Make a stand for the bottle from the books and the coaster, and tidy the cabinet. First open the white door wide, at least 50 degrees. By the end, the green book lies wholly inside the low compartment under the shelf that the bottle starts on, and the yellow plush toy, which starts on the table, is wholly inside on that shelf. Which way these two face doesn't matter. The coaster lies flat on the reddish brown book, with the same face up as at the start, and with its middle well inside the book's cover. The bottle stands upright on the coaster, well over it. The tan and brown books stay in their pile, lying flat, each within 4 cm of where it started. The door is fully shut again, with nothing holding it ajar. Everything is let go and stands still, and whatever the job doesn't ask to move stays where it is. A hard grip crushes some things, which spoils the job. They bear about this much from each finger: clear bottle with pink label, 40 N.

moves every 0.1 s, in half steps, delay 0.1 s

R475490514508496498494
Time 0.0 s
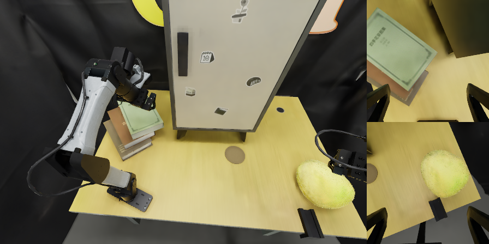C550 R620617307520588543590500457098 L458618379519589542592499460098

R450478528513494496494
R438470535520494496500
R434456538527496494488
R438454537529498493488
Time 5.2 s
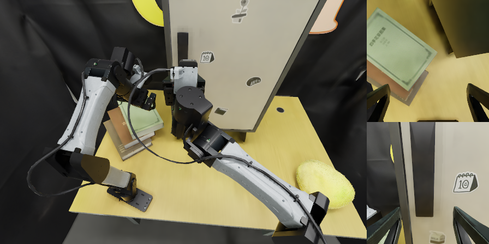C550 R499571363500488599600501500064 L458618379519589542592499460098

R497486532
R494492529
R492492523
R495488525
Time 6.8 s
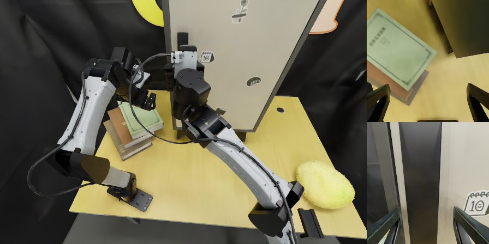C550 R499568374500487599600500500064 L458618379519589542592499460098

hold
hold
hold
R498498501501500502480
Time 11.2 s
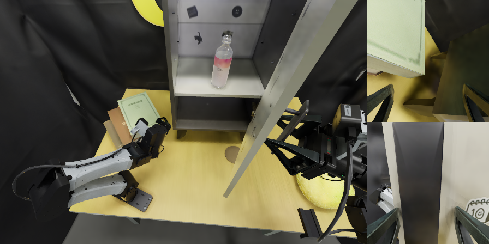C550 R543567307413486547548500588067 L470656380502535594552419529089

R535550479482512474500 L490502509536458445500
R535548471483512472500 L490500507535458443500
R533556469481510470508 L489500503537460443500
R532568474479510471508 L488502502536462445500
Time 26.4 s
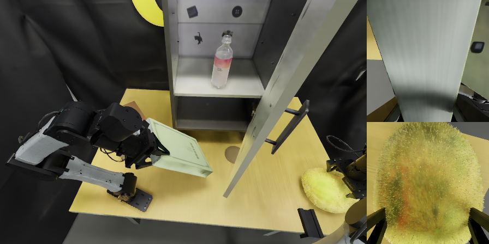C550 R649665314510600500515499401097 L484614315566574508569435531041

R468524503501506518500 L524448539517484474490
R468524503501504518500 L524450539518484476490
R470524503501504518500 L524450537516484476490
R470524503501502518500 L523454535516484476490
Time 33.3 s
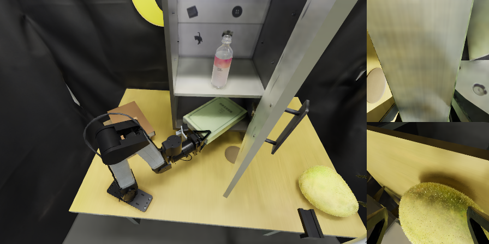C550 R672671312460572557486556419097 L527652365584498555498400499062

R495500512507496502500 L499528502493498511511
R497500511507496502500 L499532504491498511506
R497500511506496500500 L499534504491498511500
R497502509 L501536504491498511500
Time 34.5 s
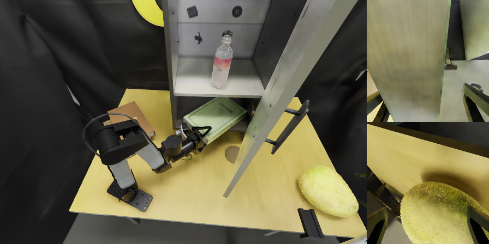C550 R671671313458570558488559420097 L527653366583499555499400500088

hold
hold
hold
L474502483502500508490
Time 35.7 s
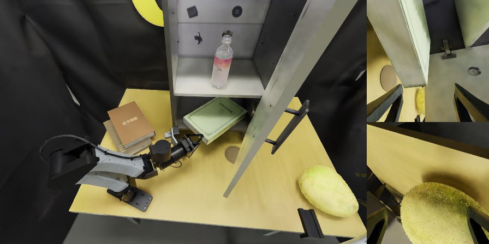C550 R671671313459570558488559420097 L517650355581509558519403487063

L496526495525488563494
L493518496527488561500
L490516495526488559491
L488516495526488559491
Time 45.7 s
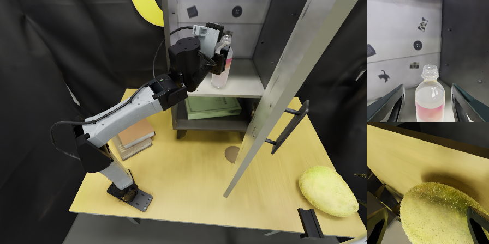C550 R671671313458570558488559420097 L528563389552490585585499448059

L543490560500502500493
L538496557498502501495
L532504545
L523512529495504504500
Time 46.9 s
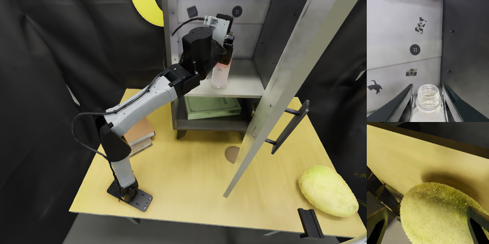C550 R671671313458570558488559420097 L535562400552490585585500447037

L502502501498500501492
L498496499500500500492
L498496499501500498492
L498496499501500498492
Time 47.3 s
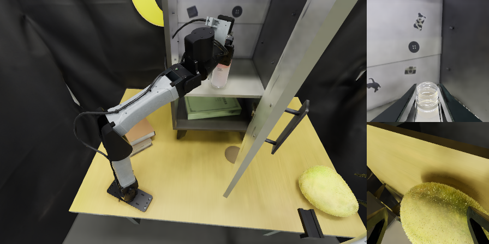C550 R671671313458570558488559420097 L536563400552491585585499447028

L498496499502500499495
L498496499500500500495
L497482497500500500506
L494468493
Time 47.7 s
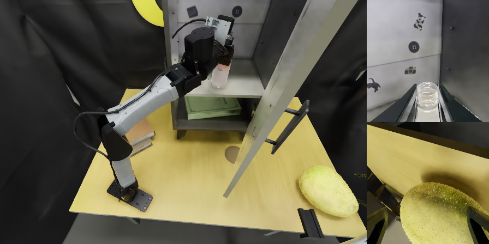C550 R671671313458570558488559420097 L536563400552492585585500447027

L493456492
L495460491
L501486496
L506510500495500506500
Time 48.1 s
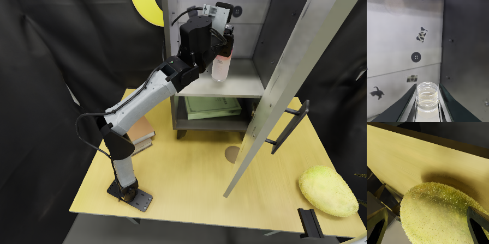C550 R671671313458570558488559420097 L533553399552488584585498447027

L511524503496500507500
L512522505495500506500
L512522505495500506500
L511520503495500506500
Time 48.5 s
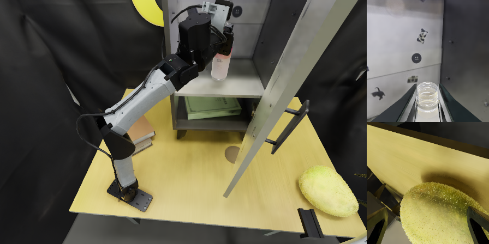C550 R671671313458570558488559420097 L533553399552489585585498447027

L511516503
L506508500
hold
L497494497
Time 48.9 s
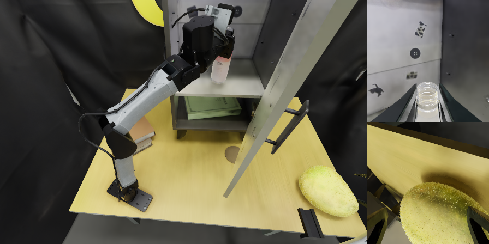C550 R671671313458570558488559420097 L535556400553492585585500447027

L497492497
L495492497
L497492497
L497490497
L497492497
L497492497
L497492497
L497492497
L497492497
L497492497
L497492497
L498494499
L498494499
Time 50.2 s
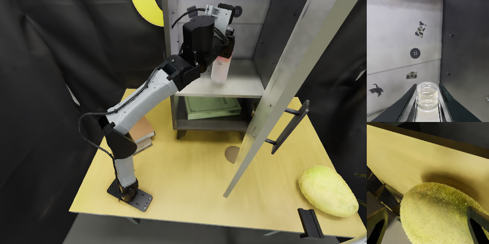C550 R671671313458570558488559420097 L535556400552492585585499447027

L498496499
L498496499
L498496499
R493508485490504503500 L477494478502498499500
R486518469483510505500 L454494459502496499500
R482522460476512505500 L440494445500494500500
R484508459477512499500 L428488440501492498500
R490494461479514492500 L425492443501490498500
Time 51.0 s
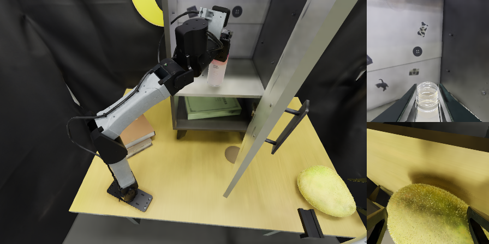C550 R666678310454572552481550415097 L529555393552491585585499448027

R490492461478514490500 L430512448499490502500
R498490471484512490500 L455520470497492505500
R496490487491508490500 L458530471498490507500
R487490500495506491500 L455540470497490509500
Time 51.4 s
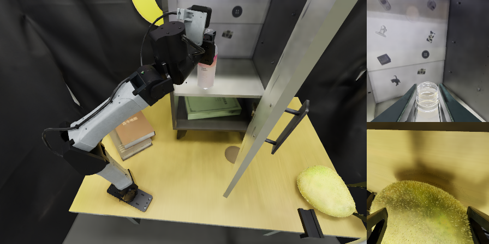C550 R662679305456576547477541412097 L517551383548488587587496451027

R475486506497504490500 L448550459495490512500
R485480507499502490500 L455532470498492509500
R480478516501500489500 L450530471498490509500
R471482521501500489500 L448542472497490509500
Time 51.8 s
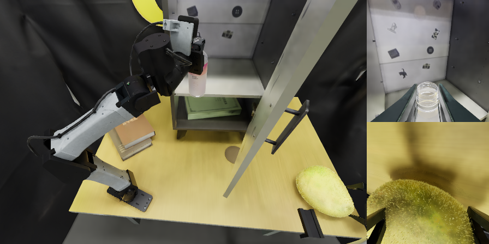C550 R659679303457577547475539412097 L510554377546489588588495453027

R457486523502500491500 L446558466495490512500
R466484520502500493500 L460550477497492511500
R470484524502502493500 L453546483497490511500
R466486525504502493500 L448552486498488513500
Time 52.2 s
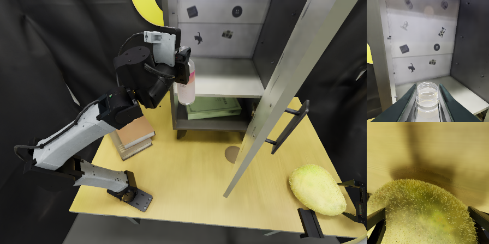C550 R652679306457578545476539411097 L498557370542488590590494457027

R452484527504502493500 L442566482496486514500
R464482525504502493500 L459554487496490514500
R466482527504502493500 L454554501498488513500
R466484525506504492500 L453564516496484516500
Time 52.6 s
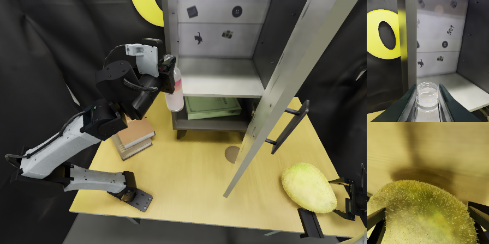C550 R644679308458579544477538410097 L488561366538487592592493461027

R452484527507504494500 L446582522495482518500
R465482523507502494500 L466564520495486518500
R466482525507502494500 L466558527496488516500
R466486525507504494500 L465560538496488514500
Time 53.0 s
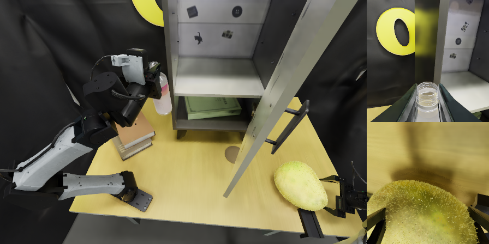C550 R637679310458579544477538410097 L478567367530488595595493469027

R451486525507504496500 L457576551494484516500
R461484524507502496500 L475560537495492512500
R463484524507502496500 L480552537497494509500
R461484524507504496500 L478552544498494507500
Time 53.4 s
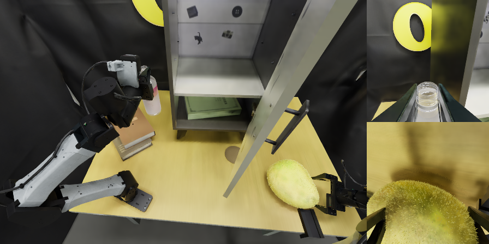C550 R629679312459580544477538410097 L468574372519489598598497481027

R449484526507504496500 L461560558497488505500
R461484522507502496500 L478550544497496505500
R461484524508502498500 L480544544499498502500
R459486525508504498500 L474542545501498502500
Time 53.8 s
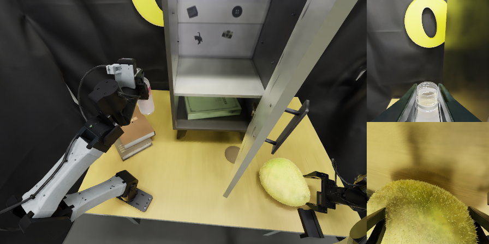C550 R621679314459580544478538410097 L460580379510490599599498490027

R445486527508504498500 L457550557501490502500
R459484523508502498500 L475542543
R463484524508504498500 L480540544498500501500
R464486525508504498500 L474542552498498501500
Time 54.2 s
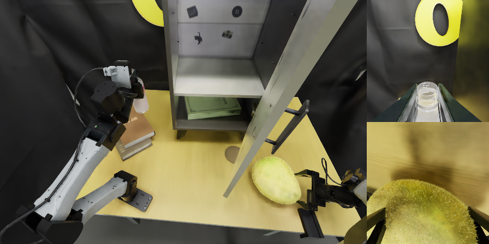C550 R613679316459580544478538410097 L453585385502489599600498497027

R449488526508504498500 L456554563496492501500
R459486523507502496500 L474552554495496504500
R463486522507504496500 L474550552497498503500
R461488524505506496500 L466546552499496502500
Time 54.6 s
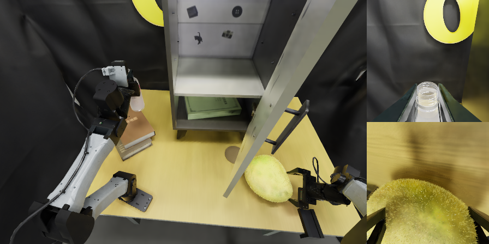C550 R605679318458579544478538410097 L446590393496490599600499504027

R451488525505504496500 L447552560498492501500
R465488523505504496500 L464542546
R467490522505506496500 L465542544500498500500
R465492523507506496500 L459540546501496502500
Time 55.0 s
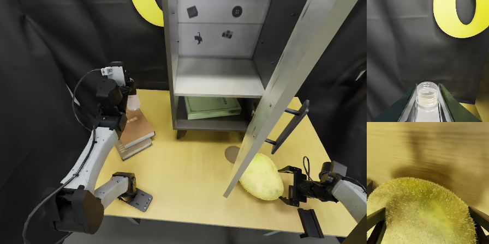C550 R597678319457579544478538410097 L438596401491491599600499509027

R451490525507504496500 L443548555501492502500
R465488521507504496500 L459548546498494501500
R468490524507506496500 L460548541498496501500
R466490525507508496500 L454542541500496500500
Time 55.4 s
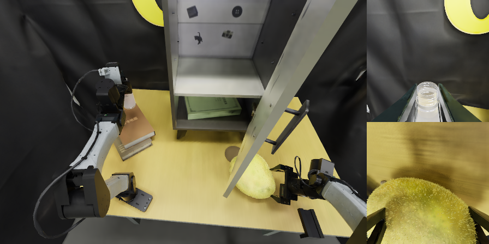C550 R589679321457579543478538410097 L431601408485491599599499515027

R452488527507506496500 L438548550500492500500
R465488523507506496500 L454548541498494501500
R466488525507508496500 L456548540498496501500
R464490527507508496500 L451544538501494502500
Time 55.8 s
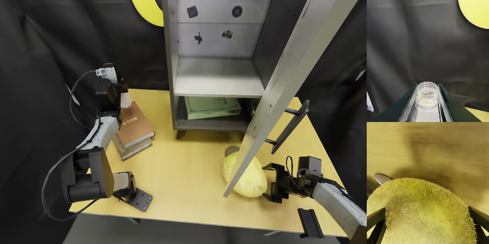C550 R581679322457579543478537410097 L422606415480491598598499520027

R455488530509506495500 L440550543500492500500
R466486527510506497500 L452546535498494501500
R468486526510508497500 L470544524
R468486526510508497500 L481536514
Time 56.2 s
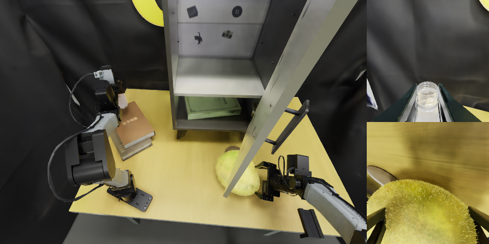C550 R574679324458580542478537409097 L414613421476492597597499524027

R464484527510506497500 L484544511502500501500
R475484526510506497500 L486552508
R485486525510506497500 L489556505
R489486524510506497500 L490548501
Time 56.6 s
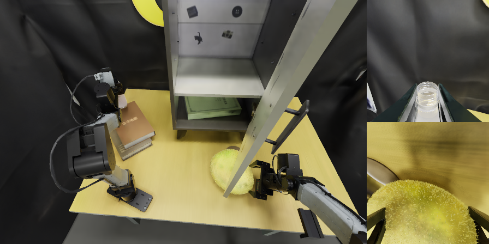C550 R568679325458580542478536409097 L413616422476489596597499524027

R489484524511504497500 L492546500
R489484524512504498500 L492546500
R488486522510504499500 L492548502494500500500
R488486522510504499500 L492550500494500500500
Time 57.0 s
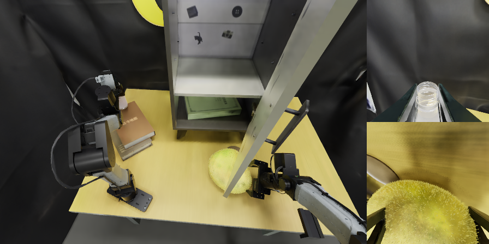C550 R566679326459581542478536410097 L413618422476488596597499524027

R488486522512504498500 L492550500493500498500
R494486521512502498500 L492546500493500498500
R498486521510502499500 L492538500493500498500
R499486519510502499500 L494534500494500500500
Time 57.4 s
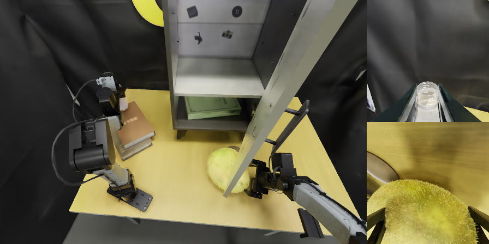C550 R564679326459580543477536410097 L413620423476488596597499524027

R501486518510502499500 L494534500492500500500
R501486518510502497500 L494538500491500498500
R499486519510502497500 L492538500491500498500
R501486518510502497500 L494534500491500498500
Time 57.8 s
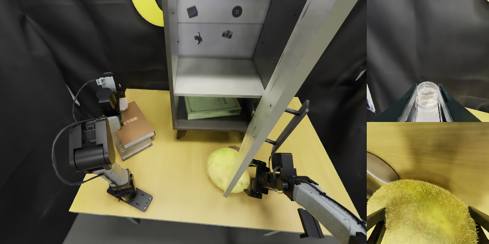C550 R564679327459580543477537410097 L413621422476488596597499524027

R501488516510502499500 L496522499
R502488514508502500500 L500508500
R501490510
R501494504
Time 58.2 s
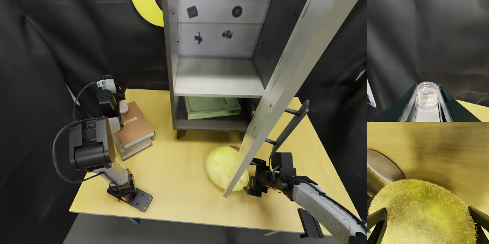C550 R564678328460579546476540411097 L412625422476491597597499524027

R500496500
hold
hold
hold
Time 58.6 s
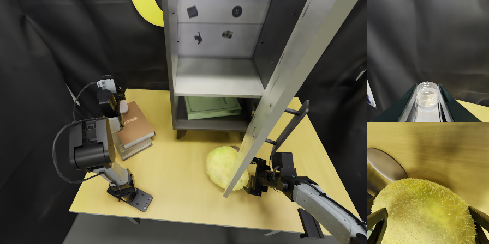C550 R564677329460579547476541412097 L412625422476491597597499524027

hold
hold
L500500500500500500540
L500500500500500500540
L500500500500500500525
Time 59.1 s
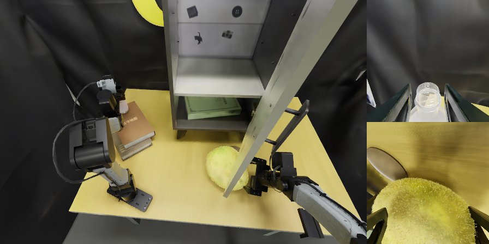C550 R564677329460579547476541412097 L412625422476491597597499524055

hold
hold
hold
hold
